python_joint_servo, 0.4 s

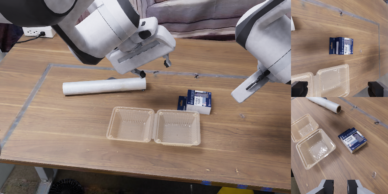R joints 21 0 -19 -145 44 147 -40, 476 -210 190, 16 38 -91, 78 -62 -13, 17. L joints -15 16 1 -122 -51 133 72, 545 46 196, -3 -58 -82, -4 -82 58, 78. Camera -114 9 717, 71 7 -70, 10 -99 1
right.servo_j([0.360, 0.000, -0.333, -2.528, 0.761, 2.569, -0.700])
right.gripper.move(0.017)
left.servo_j([-0.258, 0.281, 0.021, -2.129, -0.887, 2.317, 1.254])
left.gripper.move(0.078)

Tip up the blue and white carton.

right.servo_j([0.337, 0.194, -0.329, -2.360, 0.944, 2.469, -1.038])
right.gripper.move(0.019)
left.servo_j([-0.224, 0.510, -0.034, -1.890, -1.007, 2.245, 1.341])
